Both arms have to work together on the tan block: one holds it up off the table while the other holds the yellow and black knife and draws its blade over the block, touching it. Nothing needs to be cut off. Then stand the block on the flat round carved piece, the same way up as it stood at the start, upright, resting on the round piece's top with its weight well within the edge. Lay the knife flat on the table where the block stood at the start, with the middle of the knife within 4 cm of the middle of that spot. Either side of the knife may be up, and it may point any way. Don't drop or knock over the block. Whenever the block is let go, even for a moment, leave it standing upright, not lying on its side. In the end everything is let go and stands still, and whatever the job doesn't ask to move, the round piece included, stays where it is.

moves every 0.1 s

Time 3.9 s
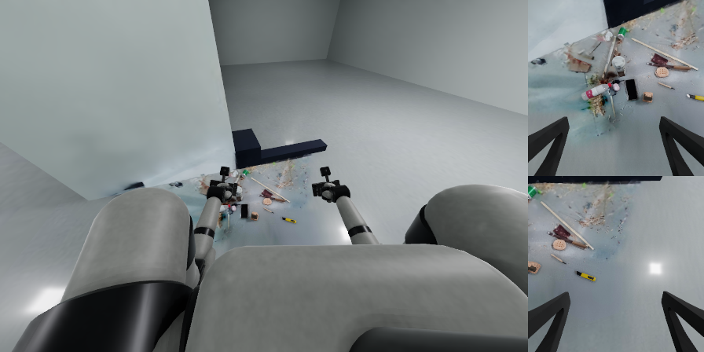C546 R581661384511569572598481504089e574604269 L446659383490568573598518498089e455604267

B505500497
B510501499
L498499500 B515502499
L498499500 B518502499
B519503499
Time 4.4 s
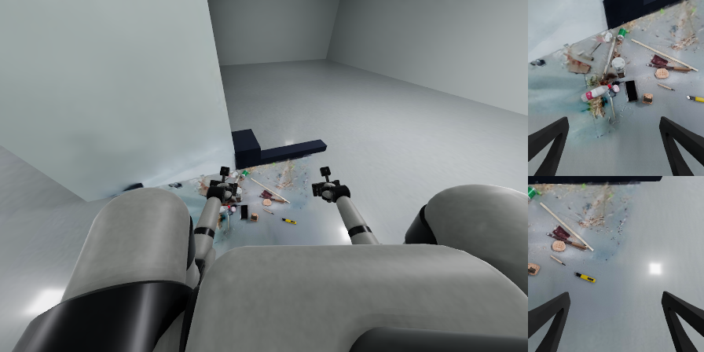C546 R581661384511569572598481504089e574604269 L446659383490568573598518498090e455604266

B519503499
B519503499
B519503499
B519503499
B519503499
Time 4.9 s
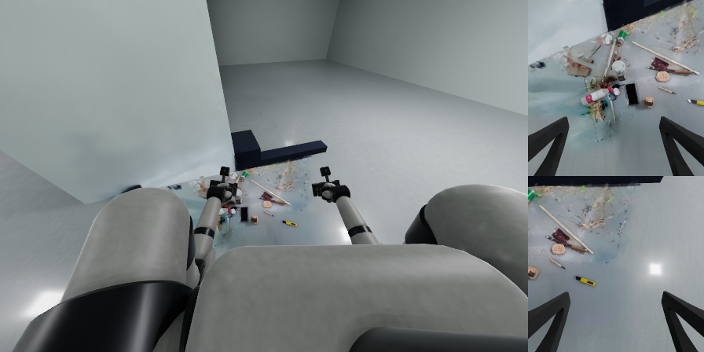C546 R581661384511569572598481504089e574604269 L446659383490568573598518498090e455604266

B519503499
B519503499
B519503499
B519503500
B519503500
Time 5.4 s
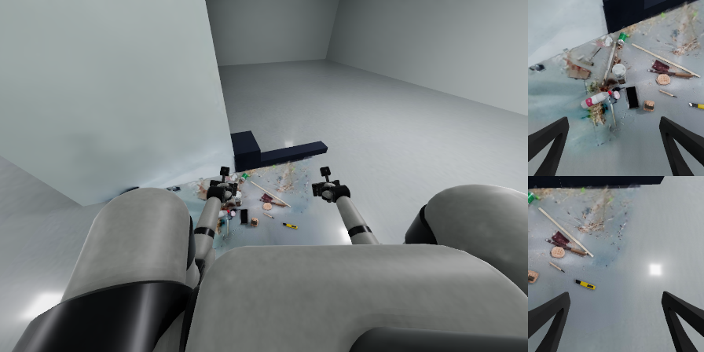C546 R581661384511569572598481504089e574604269 L446659383490568573598518498090e455604266

B519503499
B519503499
B519503499
B519503499
B519503499
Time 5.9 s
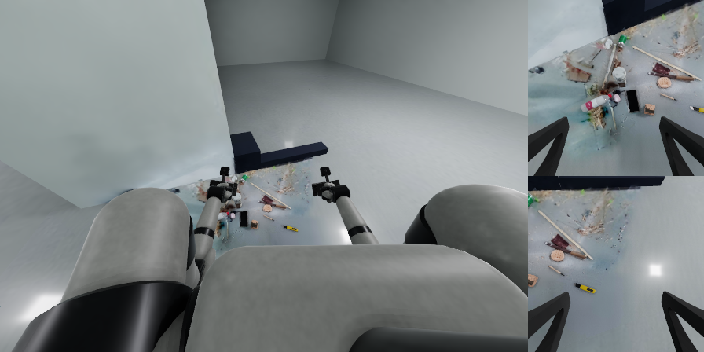C546 R581661384511569572598481504089e574604269 L446659383490568573598518498090e455604266

B519503499
B520503499
B520503500
B520503500
B519503499
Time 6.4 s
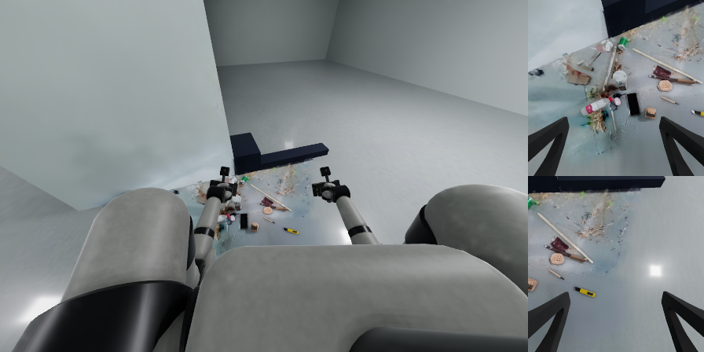C546 R581661384511569572598481504089e574604269 L446659383490568573598518498090e455604266

B519503499
B519503499
B519503499
B519503499
B519503499
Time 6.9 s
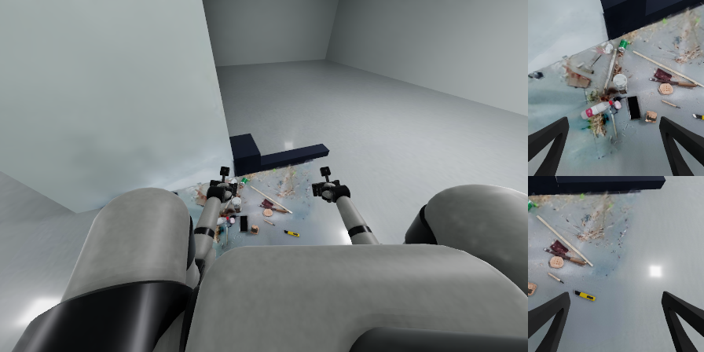C546 R581661384511569572598481504089e574604269 L446659383490568573598518498090e455604266

B519503500
B519503500
B519503499
B519503499
B519503499
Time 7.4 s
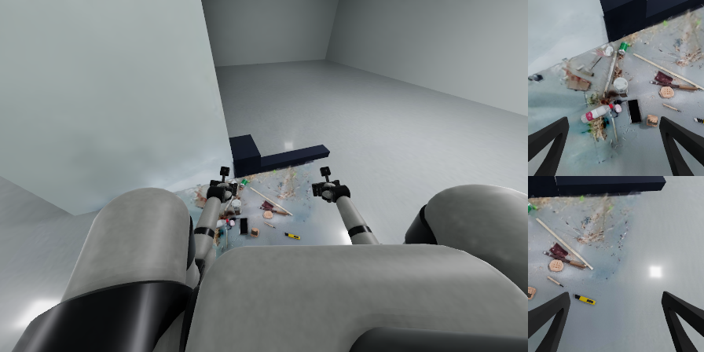C546 R581661384511569572598481504089e574604269 L446659383490568573598518498090e455604266

B519503499
B519503499
B519503499
B519503499
B519503499
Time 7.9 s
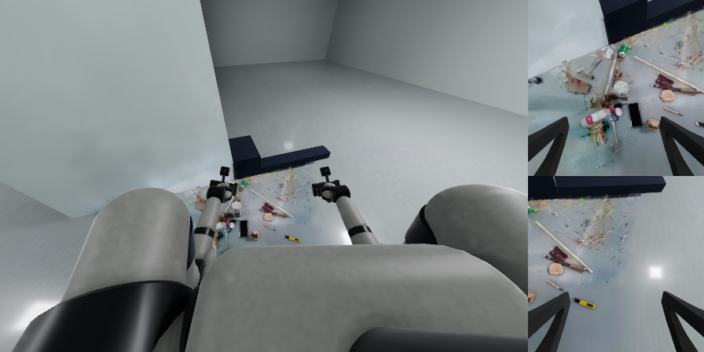C546 R581661384511569572598481504089e574604269 L446659383490568573598518498090e455604266

B519503499
B519503500
B519503500
B519503499
B519503499
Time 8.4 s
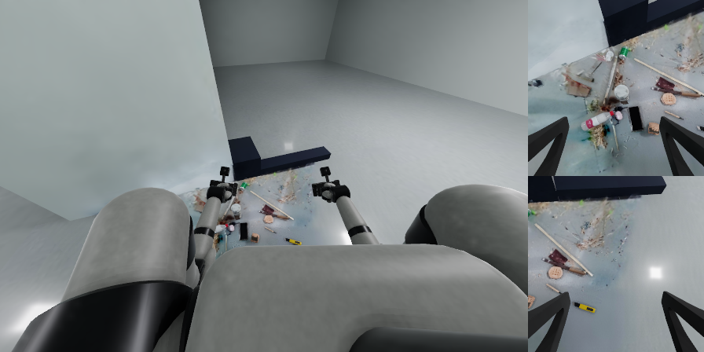C546 R581661384511569572598481504089e574604269 L446659383490568573598518498090e455604266

B520503499
B520503499
B520503500
B519503499
B519503499
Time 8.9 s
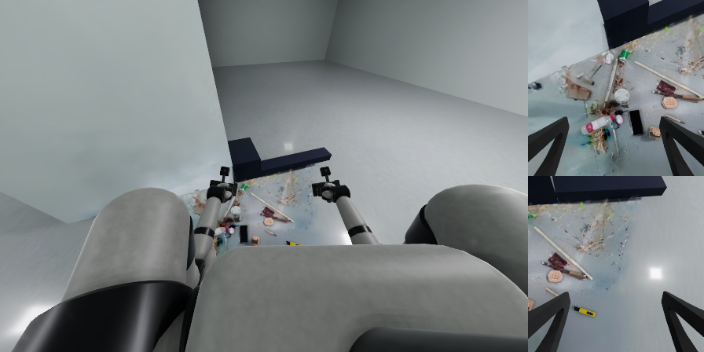C546 R581661384511569572598481504089e574604269 L446659383490568573598518498090e455604266

B519503499
B519503499
B519503500
B519503499
B519503499
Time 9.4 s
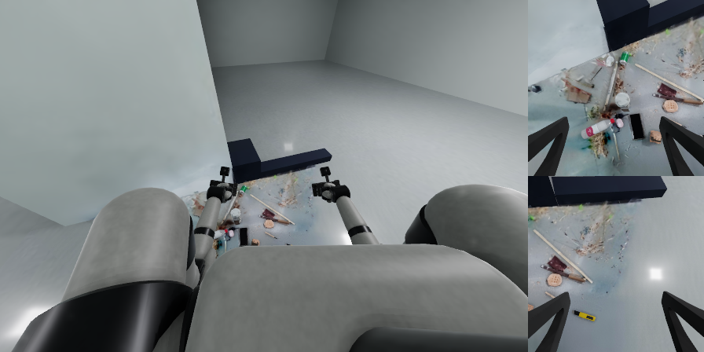C546 R581661384511569572598481504089e574604269 L446659383490568573598518498090e455604266

B519503499
B519503499
B519504500
B519504499
B519503499
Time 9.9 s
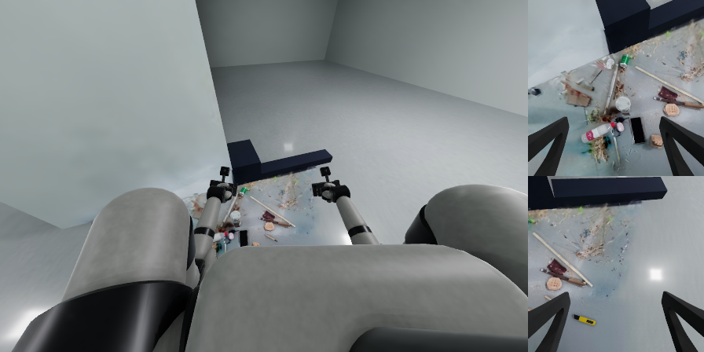C546 R581661384511569572598481504089e574604269 L446659383490568573598518498090e455604266

B519503499
B519503499
B519503499
B519503499
B519503500
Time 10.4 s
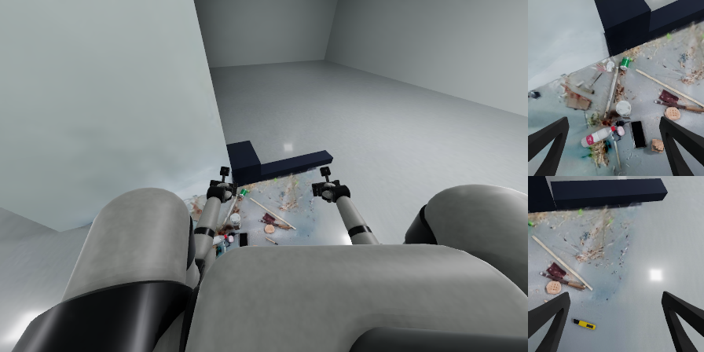C546 R581661384511569572598481504089e574604269 L446659383490568573598518498090e455604266

B519503500
B519503499
B519503499
B519503499
B519503499
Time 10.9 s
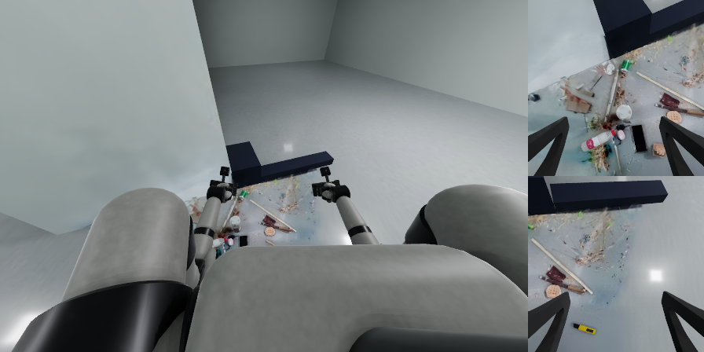C546 R581661384511569572598481504089e574604269 L446659383490568573598518498090e455604266

B519503499
B520503499
B520503499
B520503499
B519503500
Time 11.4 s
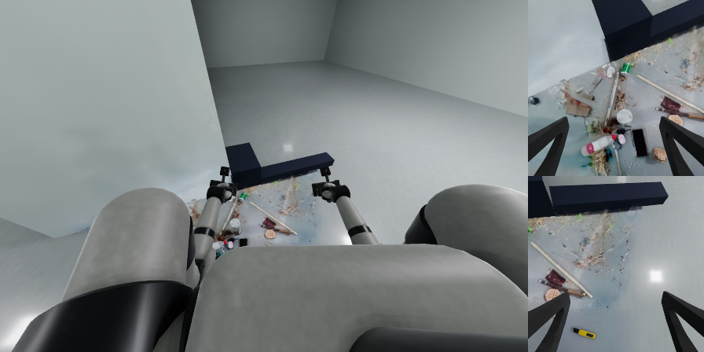C546 R581661384511569572598481504089e574604269 L446659383490568573598518498090e455604266

B519503500
B519503499
B519503499
B519503499
B519503499
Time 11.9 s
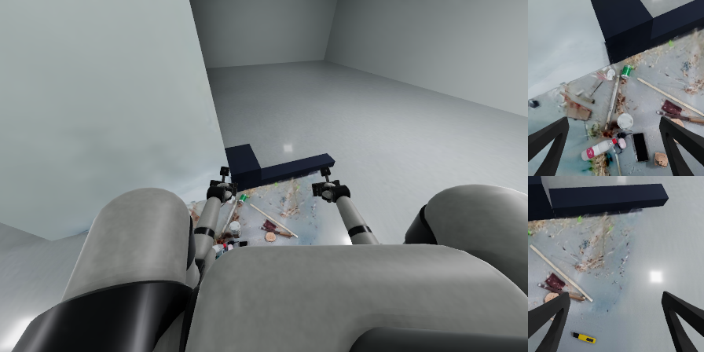C546 R581661384511569572598481504089e574604269 L446659383490568573598518498090e455604266

B519503499
B519503499
B519503499
B519503499
B519503499
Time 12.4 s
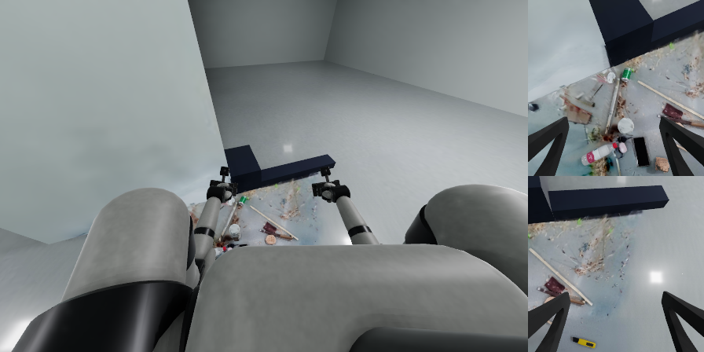C546 R581661384511569572598481504089e574604269 L446659383490568573598518498090e455604266

B519503499
B519504500
B514503500
B509502500
B505502500
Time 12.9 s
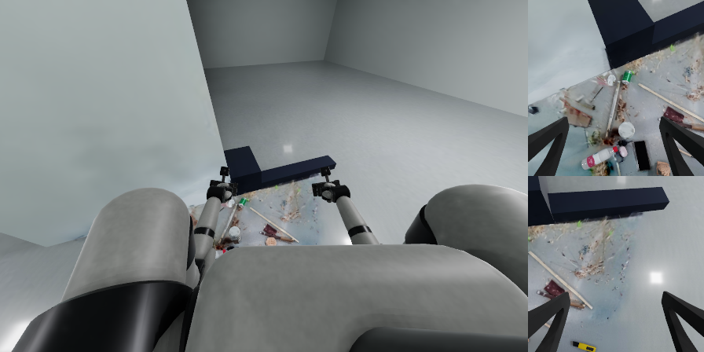C546 R581661384511569572598481504089e574604269 L446659383490568573598518498090e455604266

hold
hold
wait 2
R499515499496500501500 L503513496499505500500
R498530498493501502500 L506526492498510500500
R496530498493501502500 L504531488497509501500
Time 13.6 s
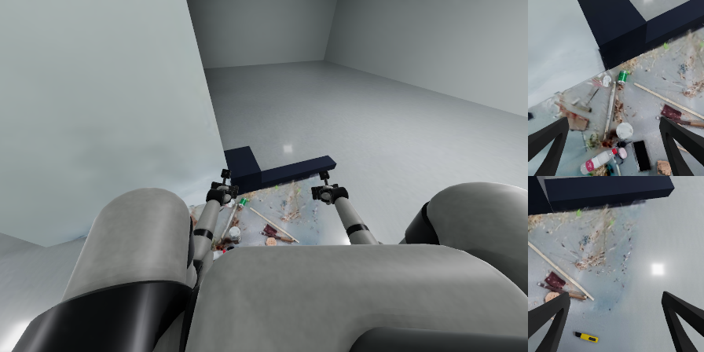C546 R582670382511575566598482504089e573603272 L448664381495568573598517490090e454604266

R495525502494500502500 L503531488497509501500
R496526504494500502500 L507531490498511501500
R497530503493501503500 L506535488497512501500
R496519503495501502500 L503522492498508501500
R495518504495500502500 L503520493498508501500
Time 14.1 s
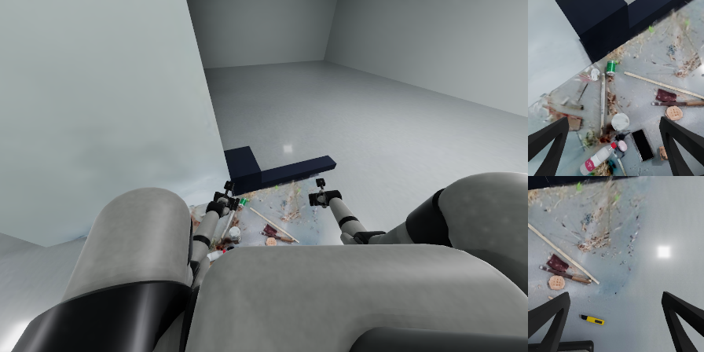C546 R581685380510583555599486504089e568598283 L451679376506571570595517474090e452603265

R495524506495500502500 L507524494499511501500
R495530503493500503500 L506534488497512501500
R493520507496500502500 L502526491498508501500
R491519504497499502500e479507517 L501529490498508501500
R494515506498499501500e481511511 L503520494499506501500e493518496
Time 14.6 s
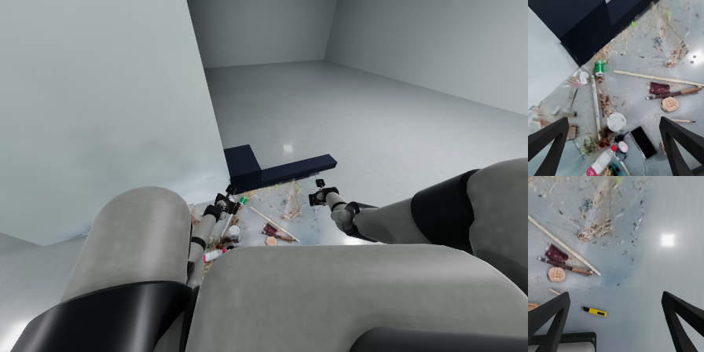C546 R583689380510588547599487503089e562588296 L453683372517572567590517460090e449602265

R486524500496499503500 L504526492498507501500
R487521503496500503500 L503518496499505501500
R497515502496500501500 L502515495499504500500
R499520500497499501500 L504521494499507500500
R499518501496500501500 L503519494498506500500
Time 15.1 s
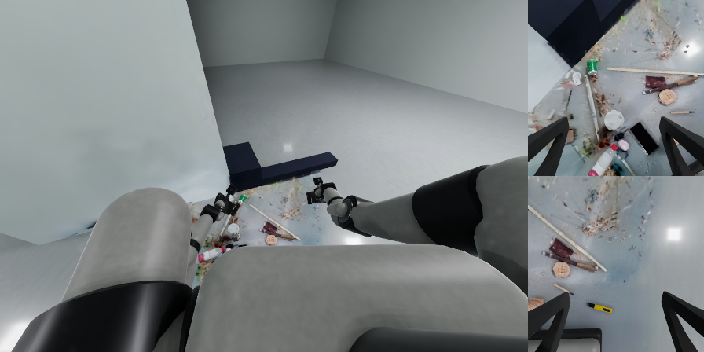C546 R579687381506590543599491504089e560585298 L454681370521573564586517452090e445601263

R498526496495500502500 L505525493498507500500
R499519502496500501500 L504518496499505500500
R499523499496500501500 L504525492498507500500
R500518503496501501500 L503518495499505500500
R499524498496500501500 L503525493499506500500
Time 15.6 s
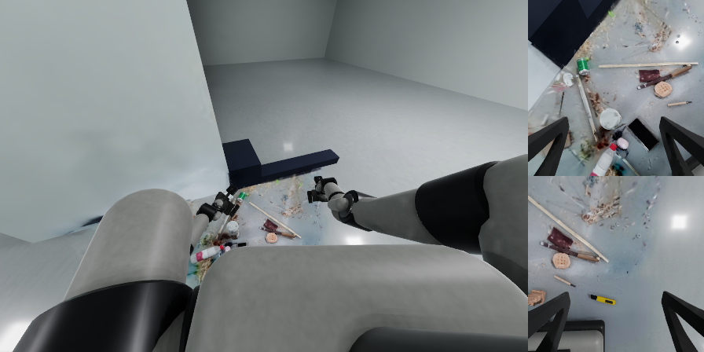C546 R579684379505594535600493503089e560582300 L456676368527575561580517443090e440598260

R499519502496500501500 L504518496499505500500
R497524498496500501500 L504525492498507500500
R498517503497500501500 L503517495499505500500
R497522499496500501500 L504523493498506500500
R497517502496500501500 L504516496499505500500
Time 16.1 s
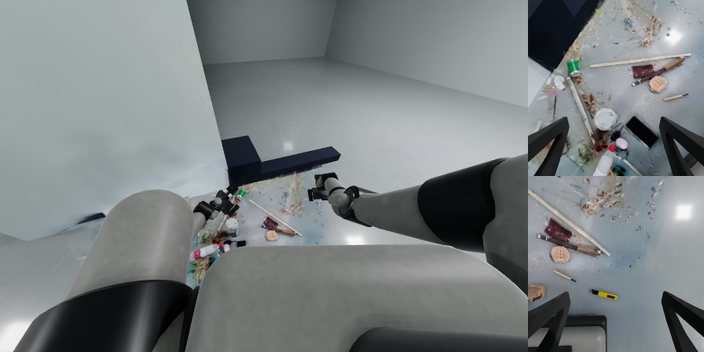C546 R578682378504596528600495503089e560580302 L458672365532576556574516435090e436596258

R497522499496500502500 L504522493499506500500
R498515504497500501500 L503516496499504500500
R498521500497500501500 L503524492498506500500
R498517501496500501500 L504516495499505499500
R497522498496500501500e497528501 L504522493498506500500
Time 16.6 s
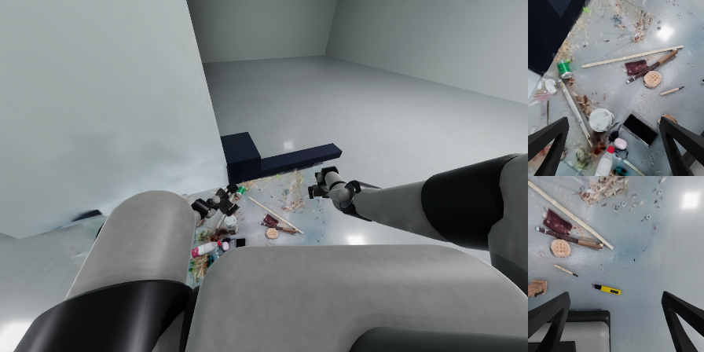C546 R578677378503598521600497502089e560577304 L459667363537577552569515429090e431593257

R499515502497499500500 L503515496499504500500
R496520500497500501500 L502521494499505500500
R497518498496500501500 L503514497499504500500
R497521499496500502500 L502521494498505500500
R498514504497500501500 L503515496499504500500
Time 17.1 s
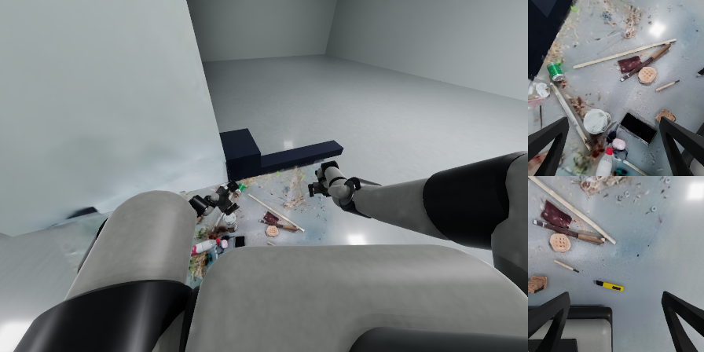C546 R577674377501599517600498502089e560576305 L460663361540578549564515424090e428590256

R499519500497500501500 L502521494499505500500
R499515503497500500500 L503515496499504499500
R499523501496500500500 L502522494498506500500
R498530498 L505528492498509500500
R498524499496500501500 L501522495499506501500
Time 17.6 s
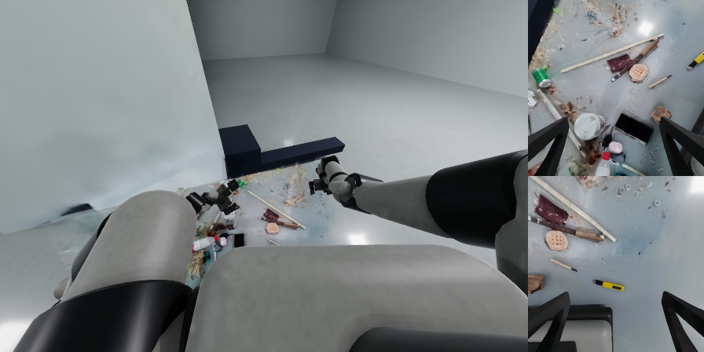C546 R577669377501599512600499501089e560573306 L463658358546578542555512418090e424586256

R496529497497499501500 L501527492498507501500
R498521503497500500500 L502518496499506501500
R498526501499500500500 L503526493499507501500
R497518504498500500500 L503518496499505500500
R498514502 L502515496499503500500
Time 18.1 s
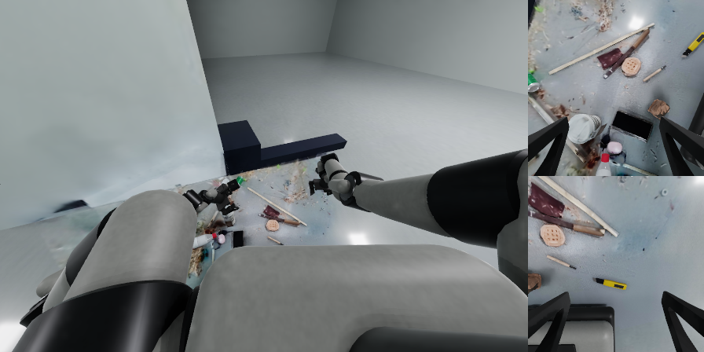C546 R576667375500600508600499500089e559572307 L464654355549579537547512412090e421582256

R498520502 L503521494499507500500
R498517502499499500500 L501518496499506500500
R497527499 L501524494498507501500
R497523499 L502520495499506501500
R498529499498500500500 L504526493499508500500
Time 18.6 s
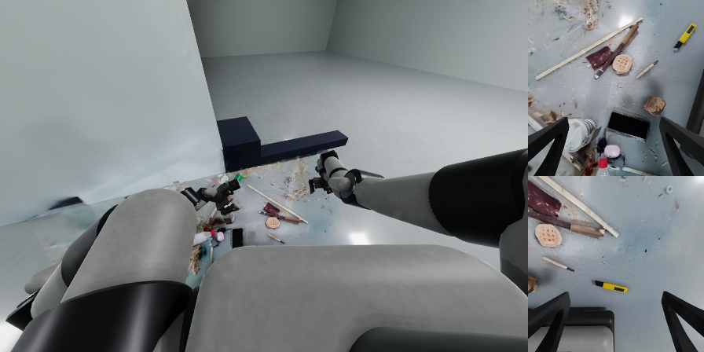C546 R576665376501600507600499501089e559571307 L466651352553580530538510408090e419579257

R496534497499499500500 L504532490498510501500
R497528499497500500500 L502526493498507501500
R497520497496500501500 L499517496499503501500
R497525499496500501478 L501520495499506501500
R499531501500499499478 L504530493499510501500
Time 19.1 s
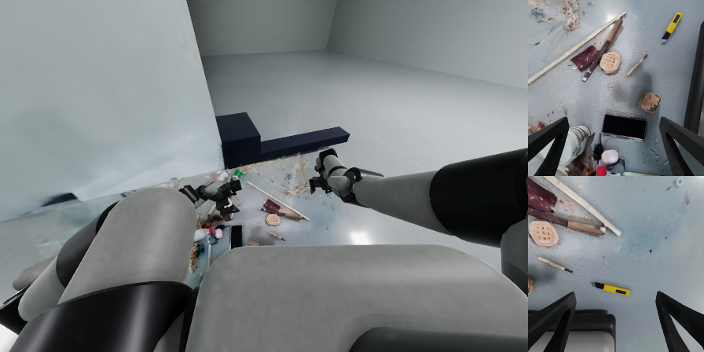C546 R575663375500600504600500501071e559570308 L468649349556580521525508404090e417576257

R499527500498500499490 L500525495499507501500
R498519498497500500500 L499516496
R498525499497500500500 L502520495499506500500
R498531500500499500500 L504530493498510500500
R498526500498500500500 L501525495498506501500
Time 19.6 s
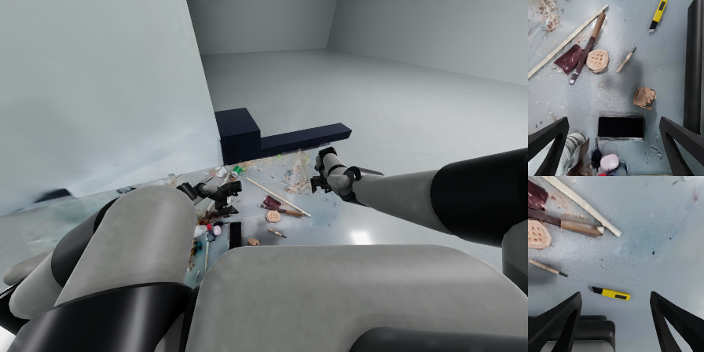C546 R575662374501600502600499501067e558569308 L469647345557581513514506401090e416573258

R498518498497500500500 L501515497
R497524499497500500500 L503519495500506501500
R497531501500499500500 L502531492499510501500
R498526500498500500500 L501525494499507501500
R498518498497501500500 L500516497
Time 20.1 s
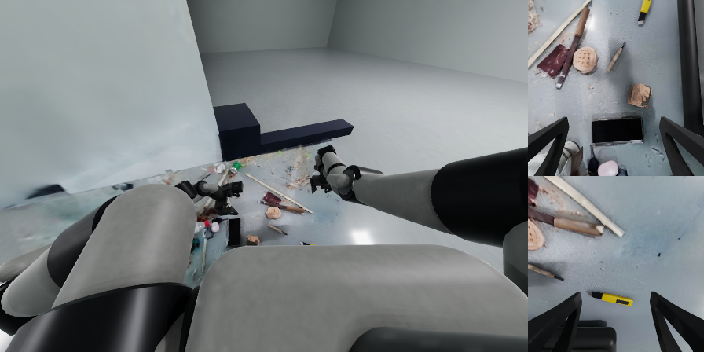C546 R574661373501600499600499501067e558569308 L471645343557582506505505400090e415572259

R498524499497500500500 L503519496499506500500
R497531501500499500500 L502530492498510501500
R497526500498500500500 L500524495499507501500
R497517498 L502515497
R498523500 L503519496499506500500
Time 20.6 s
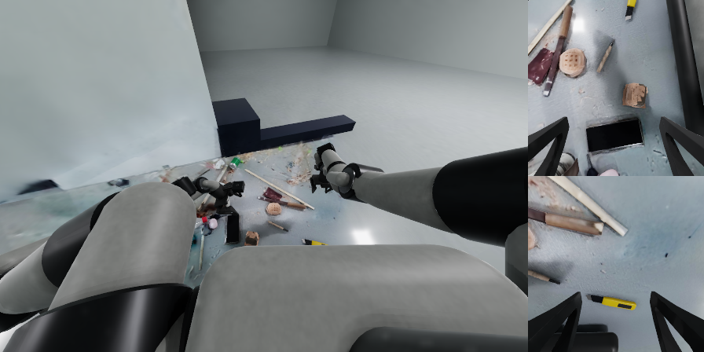C546 R573658372501600496600499501067e558568309 L473640339558582499494503400090e414569260

R498531502499499500500 L503529492498510500500
R497533500 L502531492498509501500
R496539497 L505532491498505501500
R496542498 L505531493499504500500
R496545496500500500500 L506532491500504500500
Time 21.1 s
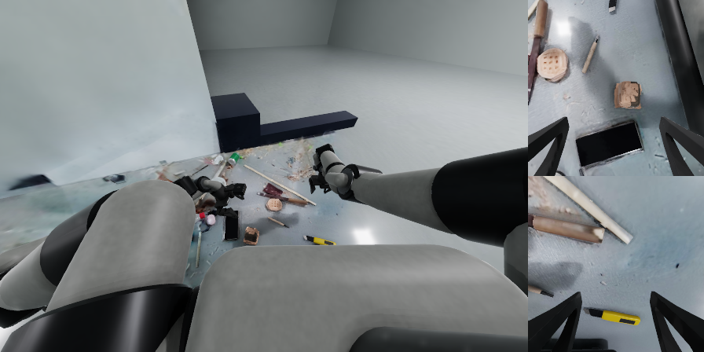C546 R572660372500600496600500501067e557568309 L475640336557582491483500401090e414568260

R499531498498500500500 L503522494
R499516500 L502511497
R502508515506500499500 L500515497
R505506527513500497500 L502521497
R505508527515500497500e492536485 L503523496
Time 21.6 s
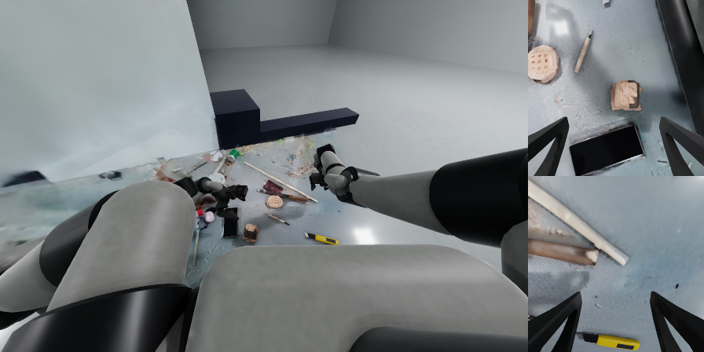C546 R574659379503600507600497501067e557572306 L477641333556582489481500402090e414568260

R500512522514500498500e491534485 L506522493
R498516497510492502500 L503517497
R497516473505484504500 L503513497
R499517458502481504500e534560438 L502510498
R508524451499483502500 L502510499
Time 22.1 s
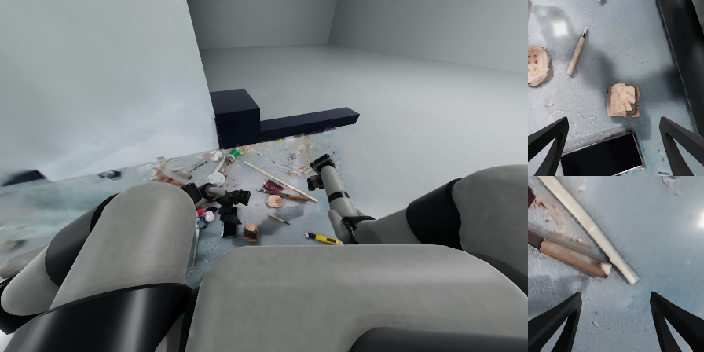C546 R569659379494597524598500521067e561594289 L478645332556582489481500402090e415571259

R510519457500484502500 L501511498
R505511464503483503500 L501511498
R501509467504481503500 L501511498
R500512464502481503500 L502510498
R499514461501481504500 L502510498
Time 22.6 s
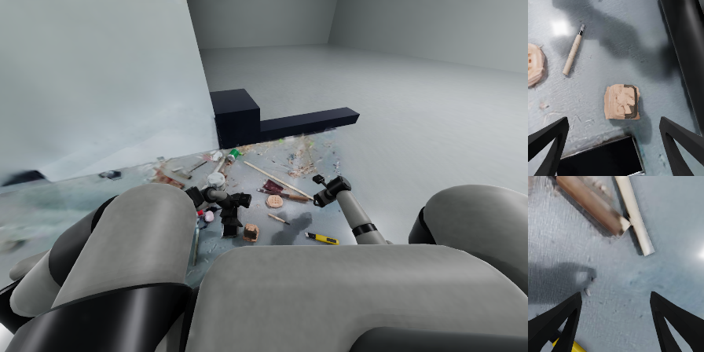C546 R572664360482595525585502553067e579603265 L479649330556582489481500402090e417574259

R499511462502481504500 L502510498
R500511460503483503500 L501512498
R499512458502484503500 L502512498
R497512466500488503500 L502509499
R498511467500488502500 L502509498
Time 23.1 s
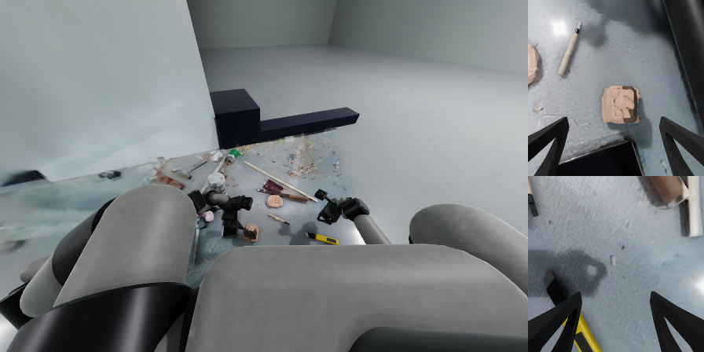C546 R571668343470593523567503574067e588603246 L480653330557582489481500402090e418576258

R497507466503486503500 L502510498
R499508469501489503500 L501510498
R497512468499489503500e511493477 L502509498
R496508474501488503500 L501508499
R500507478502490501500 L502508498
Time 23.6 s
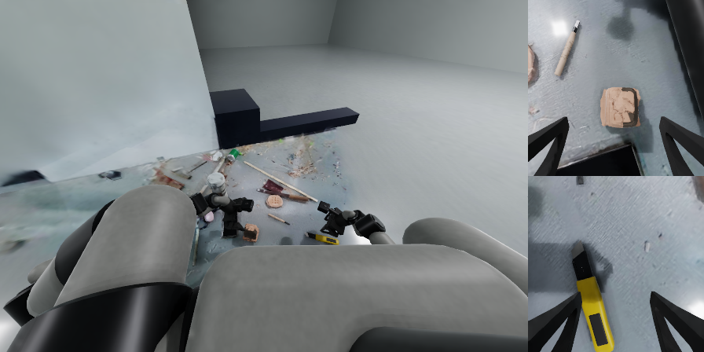C546 R571671330462590520550503587067e593601235 L481655329556582489481500402090e419578258

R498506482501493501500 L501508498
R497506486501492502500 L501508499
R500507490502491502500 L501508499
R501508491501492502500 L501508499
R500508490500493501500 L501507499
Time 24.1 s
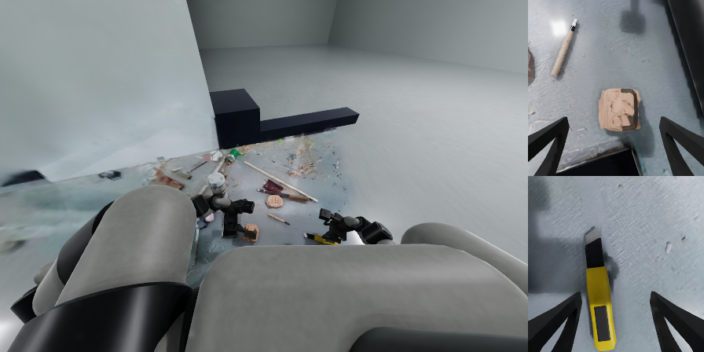C546 R570673325457589517537501593067e595599231 L482658328557582489481500402090e420579258

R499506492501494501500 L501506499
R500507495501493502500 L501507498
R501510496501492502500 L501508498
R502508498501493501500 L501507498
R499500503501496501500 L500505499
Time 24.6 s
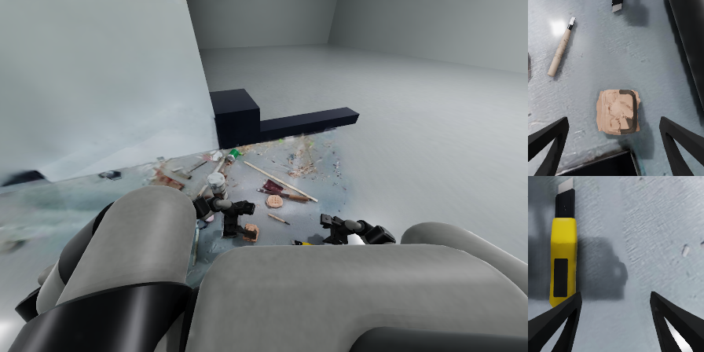C546 R571676323453587513526500596067e596598232 L482659328557582489481500402090e420580258

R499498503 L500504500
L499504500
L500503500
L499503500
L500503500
